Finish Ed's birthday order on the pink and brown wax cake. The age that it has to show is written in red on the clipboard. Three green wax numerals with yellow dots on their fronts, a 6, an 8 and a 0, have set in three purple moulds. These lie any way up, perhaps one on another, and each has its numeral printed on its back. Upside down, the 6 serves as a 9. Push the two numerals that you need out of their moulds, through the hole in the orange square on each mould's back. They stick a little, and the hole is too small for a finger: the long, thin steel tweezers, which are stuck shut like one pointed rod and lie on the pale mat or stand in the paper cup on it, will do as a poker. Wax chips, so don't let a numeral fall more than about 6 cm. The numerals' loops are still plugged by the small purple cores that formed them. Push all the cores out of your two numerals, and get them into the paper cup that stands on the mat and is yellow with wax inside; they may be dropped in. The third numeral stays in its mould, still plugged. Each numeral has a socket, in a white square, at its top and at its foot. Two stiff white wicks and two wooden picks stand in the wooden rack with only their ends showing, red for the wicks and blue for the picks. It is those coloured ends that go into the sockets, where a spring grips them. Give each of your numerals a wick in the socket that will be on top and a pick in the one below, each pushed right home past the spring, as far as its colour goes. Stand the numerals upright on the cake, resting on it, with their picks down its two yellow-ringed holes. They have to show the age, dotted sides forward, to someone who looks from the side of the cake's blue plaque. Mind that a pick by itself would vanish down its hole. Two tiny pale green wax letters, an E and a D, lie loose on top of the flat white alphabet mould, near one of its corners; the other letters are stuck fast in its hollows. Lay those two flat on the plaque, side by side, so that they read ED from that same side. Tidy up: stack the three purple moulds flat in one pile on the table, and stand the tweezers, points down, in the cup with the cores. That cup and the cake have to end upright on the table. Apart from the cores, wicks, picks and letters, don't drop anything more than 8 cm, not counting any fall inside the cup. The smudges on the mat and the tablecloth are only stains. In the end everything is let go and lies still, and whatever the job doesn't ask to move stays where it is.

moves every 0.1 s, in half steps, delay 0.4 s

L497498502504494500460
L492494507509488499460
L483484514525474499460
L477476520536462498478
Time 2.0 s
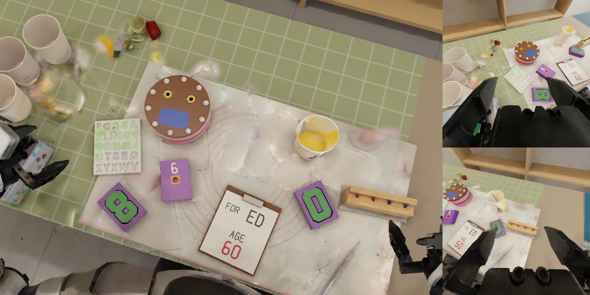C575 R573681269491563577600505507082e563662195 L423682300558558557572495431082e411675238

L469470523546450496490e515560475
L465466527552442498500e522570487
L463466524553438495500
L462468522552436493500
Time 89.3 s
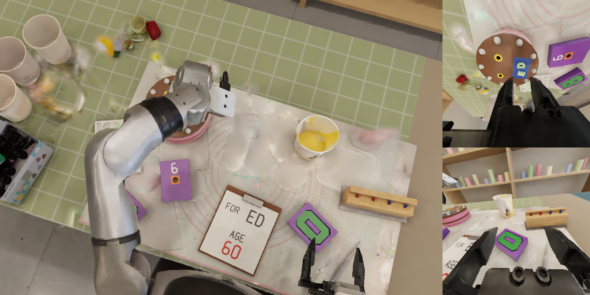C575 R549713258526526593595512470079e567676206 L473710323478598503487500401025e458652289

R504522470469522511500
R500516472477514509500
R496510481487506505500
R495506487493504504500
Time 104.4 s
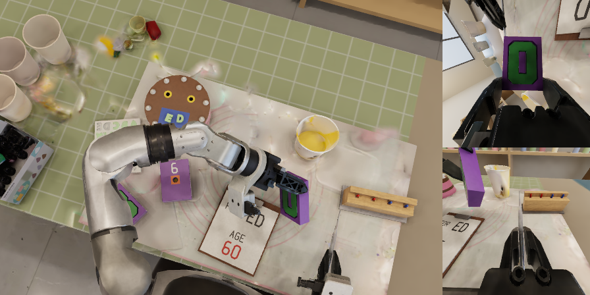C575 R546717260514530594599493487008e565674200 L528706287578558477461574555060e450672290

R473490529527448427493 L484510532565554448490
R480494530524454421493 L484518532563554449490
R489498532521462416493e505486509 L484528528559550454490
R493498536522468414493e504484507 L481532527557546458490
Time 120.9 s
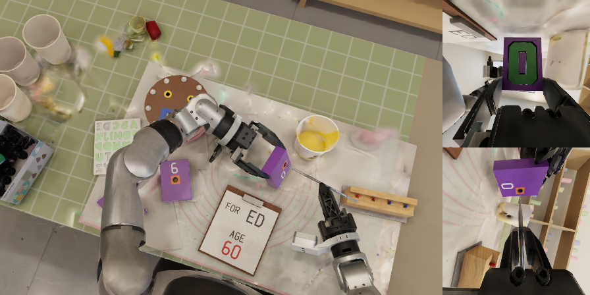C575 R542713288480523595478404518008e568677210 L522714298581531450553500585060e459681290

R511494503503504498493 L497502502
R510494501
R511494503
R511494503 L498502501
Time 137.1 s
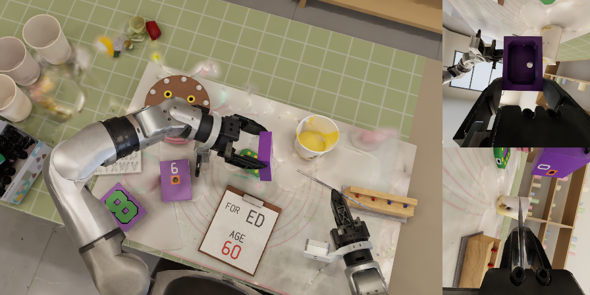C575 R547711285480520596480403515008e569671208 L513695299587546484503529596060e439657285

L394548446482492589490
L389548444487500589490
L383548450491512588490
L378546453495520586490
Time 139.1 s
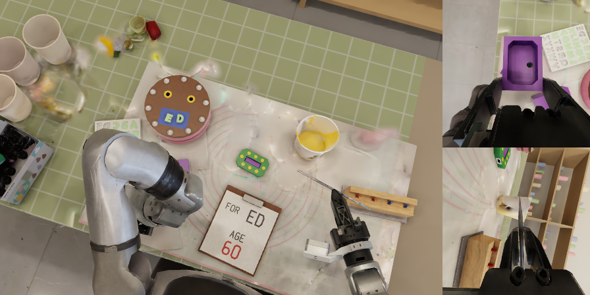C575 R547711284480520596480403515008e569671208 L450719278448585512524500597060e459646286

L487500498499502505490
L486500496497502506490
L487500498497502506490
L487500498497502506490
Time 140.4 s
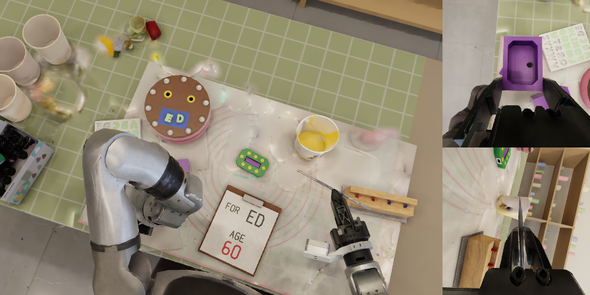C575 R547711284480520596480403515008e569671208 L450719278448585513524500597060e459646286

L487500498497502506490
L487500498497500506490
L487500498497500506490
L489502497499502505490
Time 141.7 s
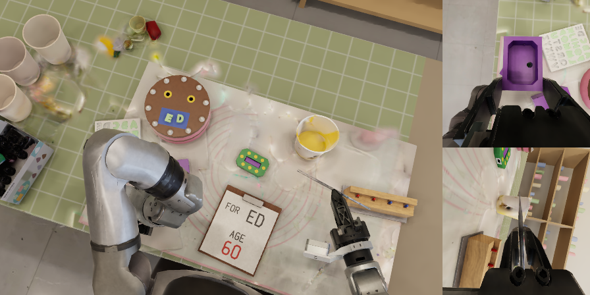C575 R547711284480520596480403515008e569671208 L449719278448585513524500597060e460647287

L484514500500502507490e497528511
L486514499500500507490e494528510
L488512500498502508490
L489510497497502506490
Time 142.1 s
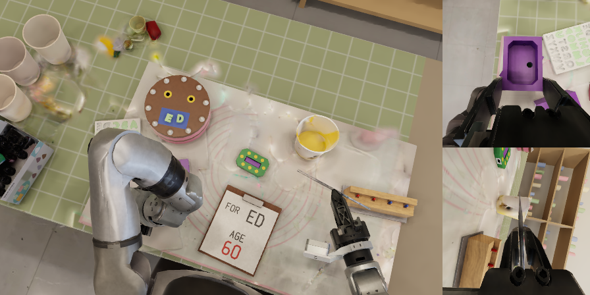C575 R547711284480520596480403515008e569671208 L448723278446584512524502597060e460651288

L486508496497502506490
L487504498
L488502500
L489502497
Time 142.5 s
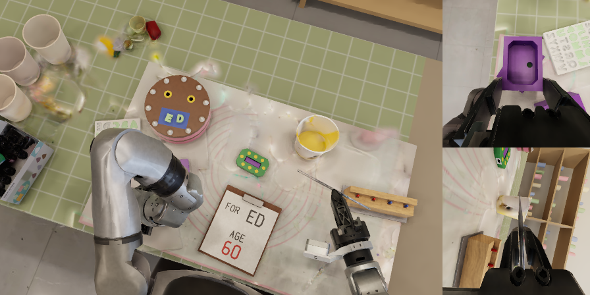C575 R547711284480520596480403515008e569671208 L448725278445583512524501597060e460653289

L489502497
L486502496499502505490
L486502496
L486502496497502506490
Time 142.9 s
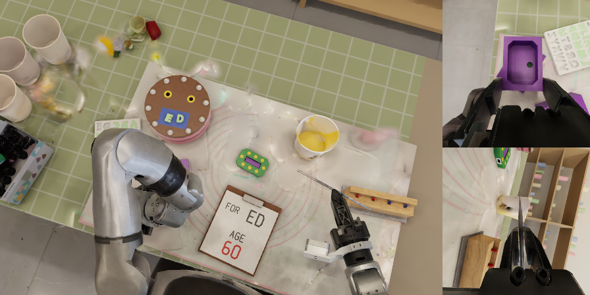C575 R547711284480520596480403515008e569671208 L448725278445583512523501597060e460654289

L487500494496502505490
L487500494496502505490
L488500495497502506490
L487500498497502506490
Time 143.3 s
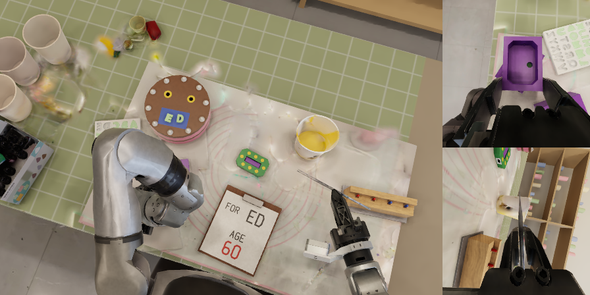C575 R547711284480520596480403515008e569671208 L448726279446583513524500597060e460654289

L487500498497502506490
L486500496497502506490
L489500497499502505490
L489500497499502505490
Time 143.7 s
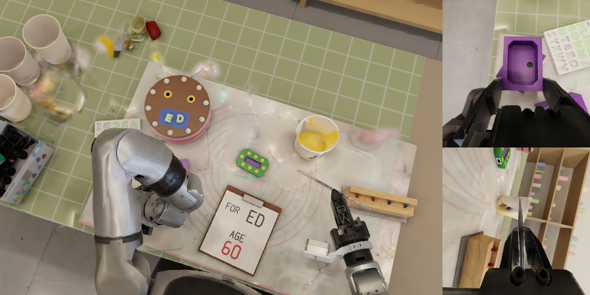C575 R547711284480520596480403515008e569671208 L448726278446583513524501597060e460654289

L488502495498502504490
L486500496497502506490
L486500496497502506490
L486500496497502506490
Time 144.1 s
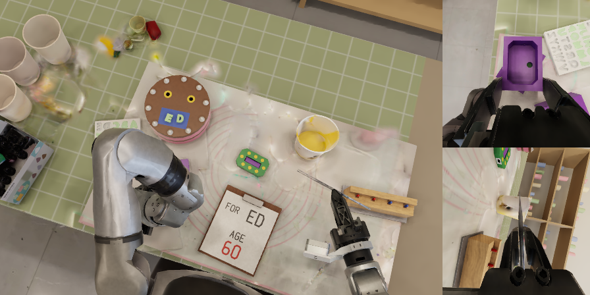C575 R547711284480520596480403515008e569671208 L448726278446583512523501597060e460654289

L486500496497502506490
L486500496497502506490
L486500496497502506490
L486500496497502506490
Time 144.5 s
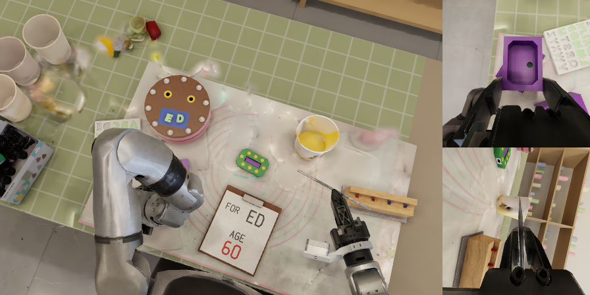C575 R547711284480520596480403515008e569671208 L448726278446583512523501597060e460654289

L486500496497502506490
L489500497
L495500499
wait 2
L497502499500500500521
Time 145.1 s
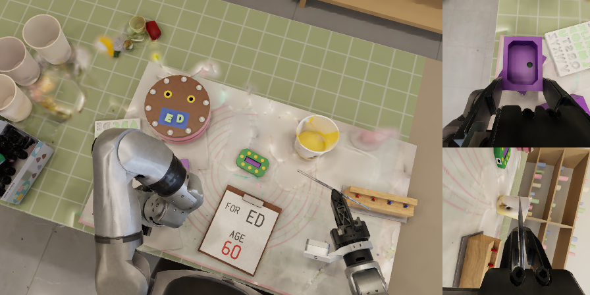C575 R547711284480520596480403515008e569671208 L447725278444582511524503597060e460654290

L497502499500500500521
L498500501500500500518
hold
hold
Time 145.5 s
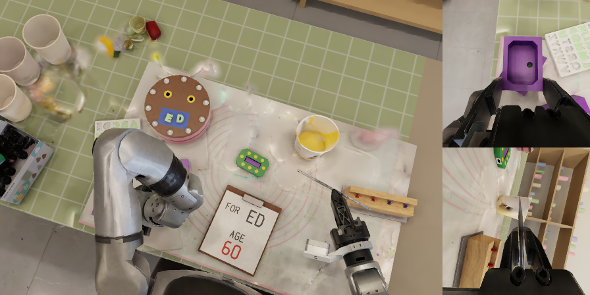C575 R547711284480520596480403515008e569671208 L447725278444582511524503597061e460654290

hold
hold
L503492498
L506482499
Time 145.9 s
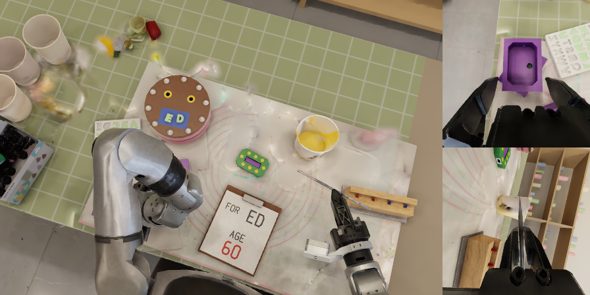C575 R547711284480520596480403515008e569671208 L446725278443582511524503597079e460654289

L514458496502494496500
L518440492503484494500
L525456495510460485500
L529482497515438478500
L532502503521422472500
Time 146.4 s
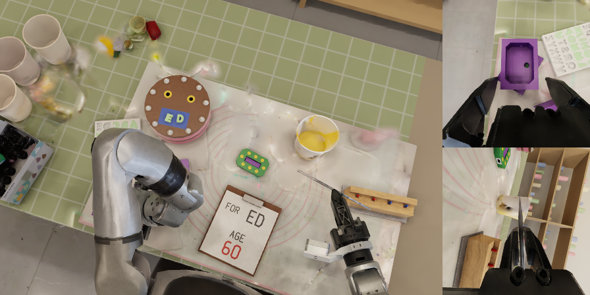C575 R547711284480520596480403515008e569671208 L448721279445583513522500597079e459650288

L535508508527418471500
L536510509527418471500e447504489
L536510509527418471500e439514491
L536508509526418469500
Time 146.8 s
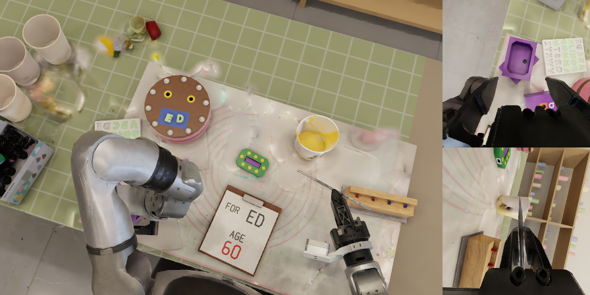C575 R547711284480520596480403515008e569671208 L453717279454589504487489599079e452644284

L539504515527422471500
L538506513527420471500
L536506514527420471500e442532483
L536506514527418471500e444540484
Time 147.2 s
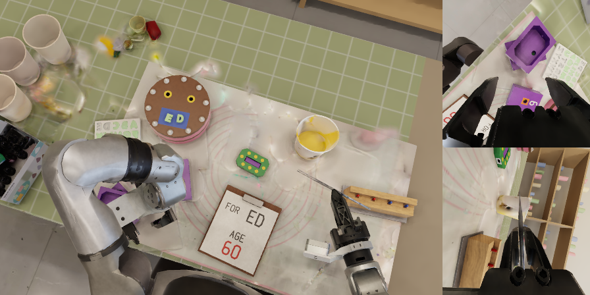C575 R547711284480520596480403515008e569671208 L459719281470595501440481578079e443645282

L540502516528420468500
L542498520530428471500
L535500517528432472500
L526500513522444478500
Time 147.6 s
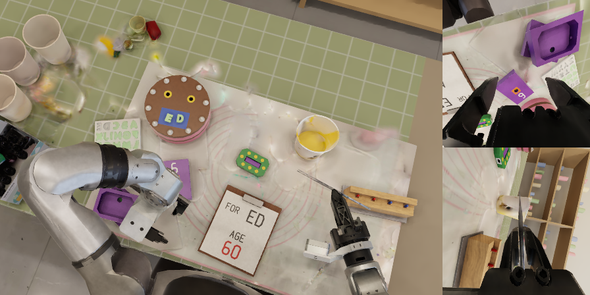C575 R547711284480520596480403515008e569671208 L463721282484599503411484542079e436647279

L521500513517456481500
L515498510509472488500
L510498506507482492500e499514505
L506498503504492495500e497512502
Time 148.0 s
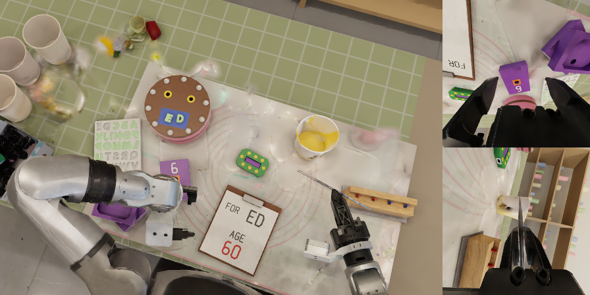C575 R547711284480520596480403515008e569671208 L469721284496599515400495503079e432652278

L506498503
L507494508
L505496504
L504498502
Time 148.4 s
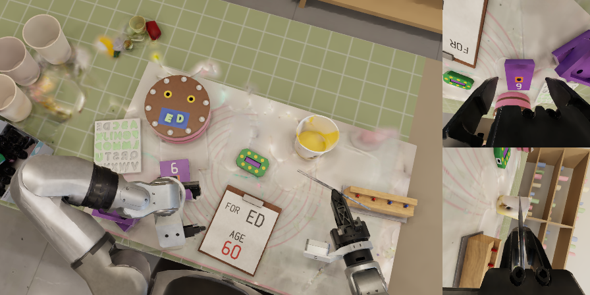C575 R547711284480520596480403515008e569671208 L470722284499598518401501489079e432653279

L504498502
L502498503
L502498503
L504498502
L504498502
L502498503
L502498503
L504498502
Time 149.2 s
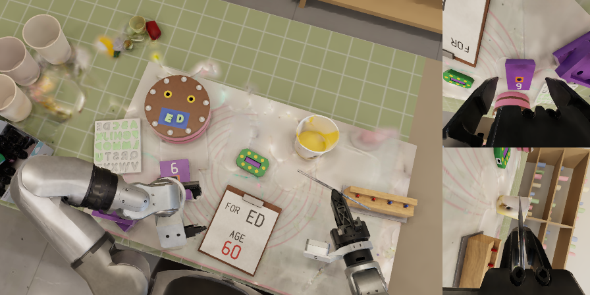C575 R547711284480520596480403515008e569671208 L471722285499598519401501489079e432654279

L504498502
L502498503
hold
L504498502
L504498502
L504498502
L502498503
L502498503
hold
L504498502
L504498502
L502498503
L502498503
hold
L504522507
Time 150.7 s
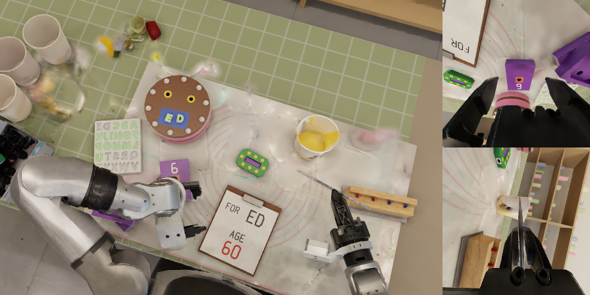C575 R547711284480520596480403515008e569671208 L471722285499598519401501489079e432654279

L506544510502500503500
L505550513
L505538516
L501524513505498497500
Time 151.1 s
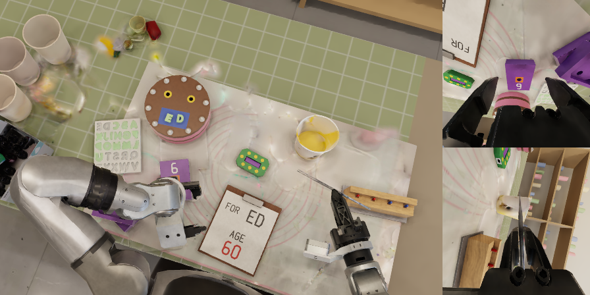C575 R547711284480520596480403515008e569671208 L471724284498598518401500489079e433655281

L503518510
L504508507
L503502505
L502500503
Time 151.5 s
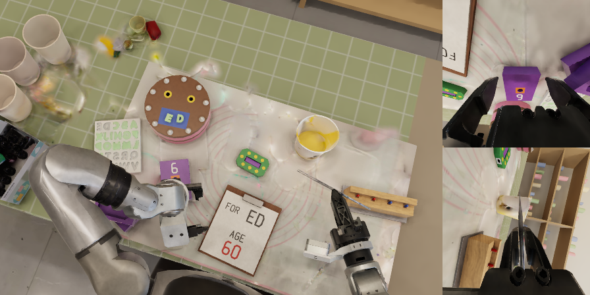C575 R547711284480520596480403515008e569671208 L471731286497598518401499489079e436658284

L502500503
L504500502
L504498502
L504498502
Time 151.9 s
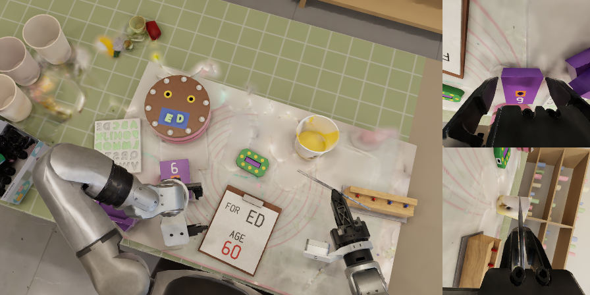C575 R547711284480520596480403515008e569671208 L471732286497598519401499489079e437659284

L504498502
L504498502
L504498502
L504498502
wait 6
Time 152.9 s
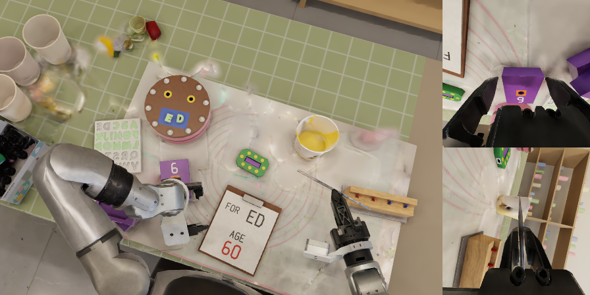C575 R547711284480520596480403515008e569671208 L471732286498598519401500489079e437659284

L500502500500500500460
L500500500500500500460
L500500500500500500460
L500500500500500500460
L500500500500500500460
L500500500500500500460
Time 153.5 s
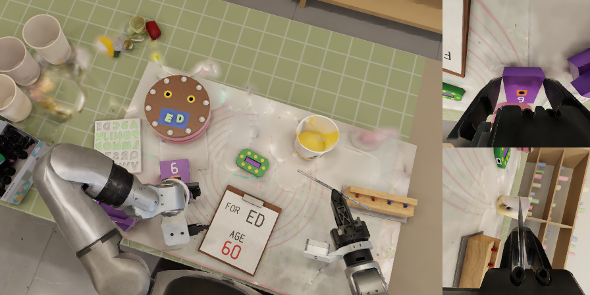C575 R547711284480520596480403515008e569671208 L471732286498598519401500489060e437659284

L500492500
L500486500
L501466502500508500490
L501452502498516501490
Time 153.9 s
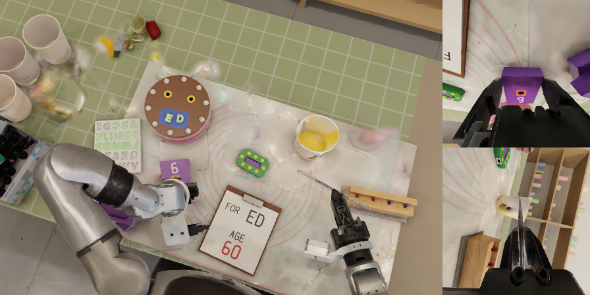C575 R547711284480520596480403515008e569671208 L471732286498598520401500489060e436658284

L505452504498536501490
L506462503495554503490
R490498503501494495492 L506474510498570504490
R480496505503488489493 L507480517498578504490e485498486
R451488512504474475493 L506490518498584504490e494504497
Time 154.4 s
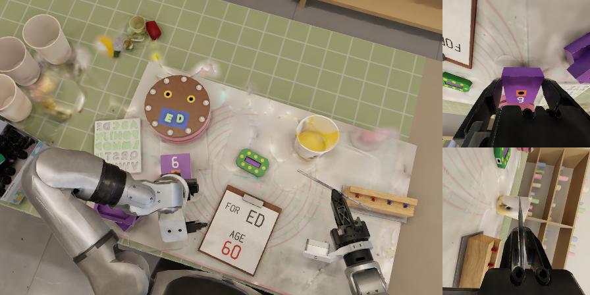C575 R547711284480520596480403515008e569671209 L472724288501598521400501499060e434655281

R428484516507462464492 L511490523501588502490
R405478523509450451492 L512496528503592501490
R391480524509444444493 L510506529503592501490
R384478523511440438492 L505516529503584501490
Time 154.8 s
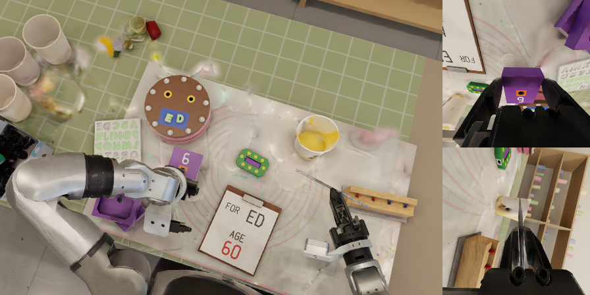C575 R545710285475520595473405513008e569672210 L473721290508598517409501541060e431652278

R385482521510440437492 L505520529504576502490
R388486519508442438492 L506518527505560501490
R392488517506444439492 L506516527505548501490e507522512
R401492516505446441493 L505508520506530499490e500518507
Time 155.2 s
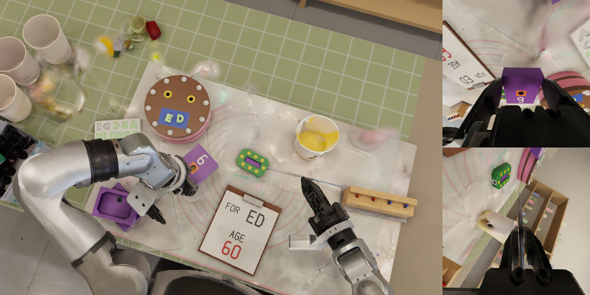C575 R525704291451526583440421490008e570674219 L475723294517598508448502586060e434654280

R411494517505450441493 L507500519505518497490
R419496517506454446493 L507492517505508497490
R425496518505456449493 L506494510
R440498516503464457493 L505494509
